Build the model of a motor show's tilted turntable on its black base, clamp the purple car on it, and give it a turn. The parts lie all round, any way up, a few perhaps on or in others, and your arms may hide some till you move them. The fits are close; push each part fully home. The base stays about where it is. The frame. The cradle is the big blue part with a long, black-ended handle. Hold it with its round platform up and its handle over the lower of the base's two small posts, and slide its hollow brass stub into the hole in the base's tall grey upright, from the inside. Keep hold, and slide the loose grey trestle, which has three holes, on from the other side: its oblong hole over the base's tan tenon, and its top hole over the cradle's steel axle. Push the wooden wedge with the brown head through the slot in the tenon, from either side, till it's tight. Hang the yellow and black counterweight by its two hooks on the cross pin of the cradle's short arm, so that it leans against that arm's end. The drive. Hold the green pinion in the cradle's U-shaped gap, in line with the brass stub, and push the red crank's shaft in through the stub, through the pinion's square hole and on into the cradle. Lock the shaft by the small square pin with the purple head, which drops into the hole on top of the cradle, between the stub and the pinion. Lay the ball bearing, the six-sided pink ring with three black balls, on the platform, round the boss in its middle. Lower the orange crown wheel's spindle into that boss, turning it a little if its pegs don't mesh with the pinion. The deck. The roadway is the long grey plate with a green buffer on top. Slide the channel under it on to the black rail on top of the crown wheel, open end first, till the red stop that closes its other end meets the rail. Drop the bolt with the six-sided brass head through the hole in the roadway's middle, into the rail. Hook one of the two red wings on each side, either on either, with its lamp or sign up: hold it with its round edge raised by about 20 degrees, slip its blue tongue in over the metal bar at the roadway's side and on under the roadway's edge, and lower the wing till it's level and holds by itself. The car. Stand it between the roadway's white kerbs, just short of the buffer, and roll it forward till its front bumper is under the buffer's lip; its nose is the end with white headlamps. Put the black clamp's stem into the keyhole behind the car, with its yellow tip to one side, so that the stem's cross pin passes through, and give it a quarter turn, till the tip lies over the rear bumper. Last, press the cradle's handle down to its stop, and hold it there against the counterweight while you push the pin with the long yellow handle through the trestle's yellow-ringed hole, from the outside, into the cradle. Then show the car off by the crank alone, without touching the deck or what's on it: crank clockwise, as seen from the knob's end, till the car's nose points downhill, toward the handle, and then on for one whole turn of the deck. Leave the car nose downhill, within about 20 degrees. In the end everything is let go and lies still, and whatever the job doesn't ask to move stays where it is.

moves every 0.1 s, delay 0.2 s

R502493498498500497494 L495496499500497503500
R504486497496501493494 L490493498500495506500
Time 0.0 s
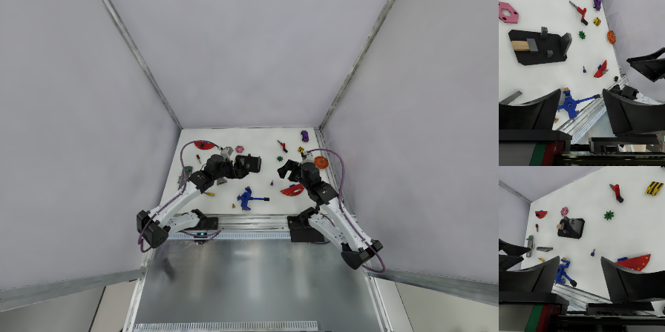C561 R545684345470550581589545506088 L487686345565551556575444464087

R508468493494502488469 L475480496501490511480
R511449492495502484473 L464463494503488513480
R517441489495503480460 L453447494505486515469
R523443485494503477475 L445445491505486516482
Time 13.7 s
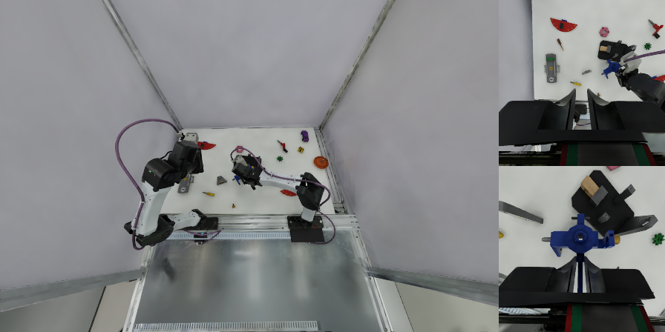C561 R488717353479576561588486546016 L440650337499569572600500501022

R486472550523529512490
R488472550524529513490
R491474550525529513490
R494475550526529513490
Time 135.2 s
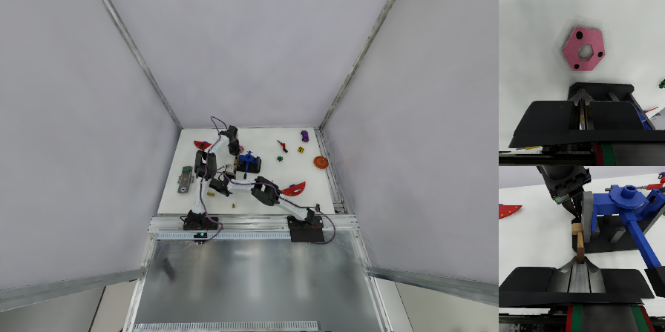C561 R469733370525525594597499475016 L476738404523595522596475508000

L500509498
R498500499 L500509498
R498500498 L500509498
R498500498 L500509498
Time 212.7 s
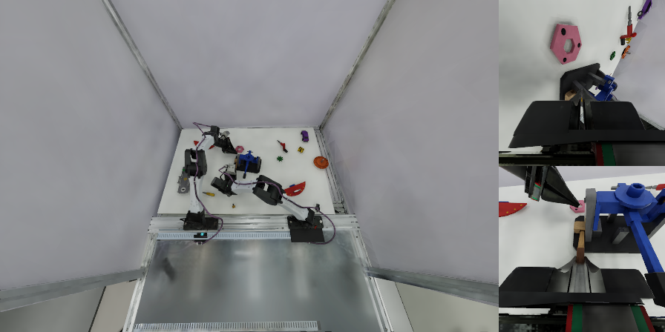C561 R469734371518526595598501481016 L474729404575565512564424508000

L508508500504504498500
L508508501504504497500
L508510500504504498500
L508511499504504498500
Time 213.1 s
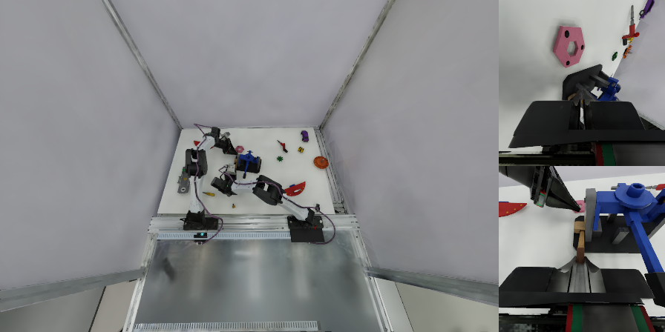C561 R469734371518526595598501481016 L474731404576564513564423507000

L508511499504504498500
L507508499504504498500
L507505500504504498500
L506502500503503498500
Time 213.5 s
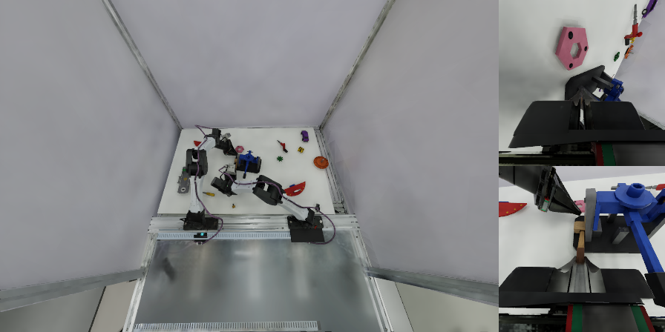C561 R469734371518526595598501481016 L475734404576564513564423506000

L506501500503503498500
L506501500503503498500
L506501499503503498500
L506501499502503498500
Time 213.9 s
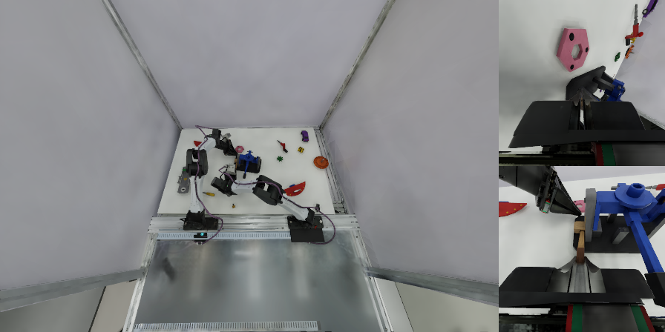C561 R469734371518526595598501481016 L475735404576564513564423505000

L504501498501502498500
hold
hold
L499499501
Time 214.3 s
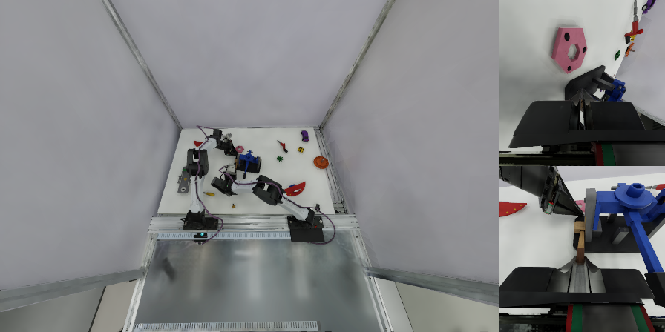C561 R469734371518526595598501481016 L477735404577562512562422503000

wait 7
R500500501 L499502500
R500500502 L500505500
R500500503 L500508500
R500500503 L499509500
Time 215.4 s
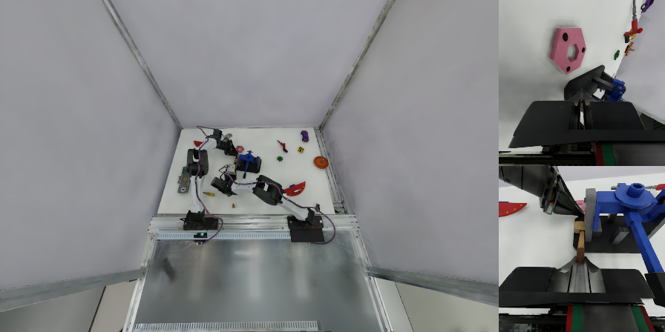C561 R469734371518526595598501481016 L477735404578562512562421502000

R499500503 L499510501
R500500504 L499510500
R500501504 L500509500
R500501504 L500509500
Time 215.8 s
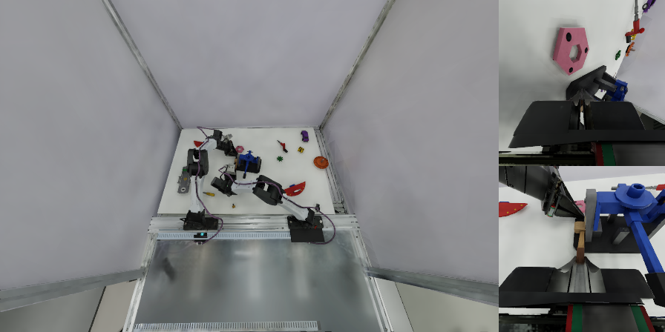C561 R469734372518526595598501481016 L477737404578562512562421502000

R501501503 L500508501
R501501503 L500509501
R501501503 L499508501
R500501503 L499508500
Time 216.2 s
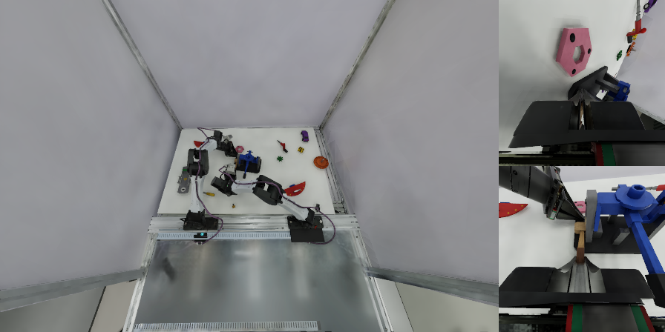C561 R469734372518526595598501481016 L477738404578561512562421502000

R500501502 L499508500
L499508500
L498508500
L498508500
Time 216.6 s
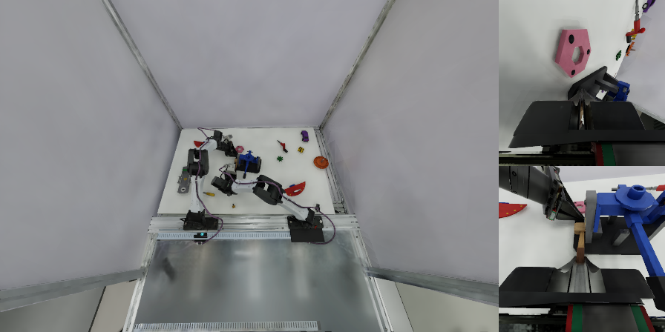C561 R469734372518526595598501481016 L477738404579561512561421501000

L498508500
L499508499
L498507500
L498507500
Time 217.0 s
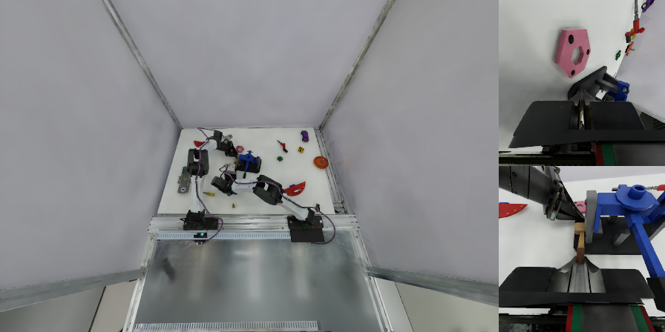C561 R469734372518526595598501481016 L477738404579560512560420501000

L498507500
L498507500
L497507500499500503500
L498507500
L498506500
L498506500
L498506500500500503500
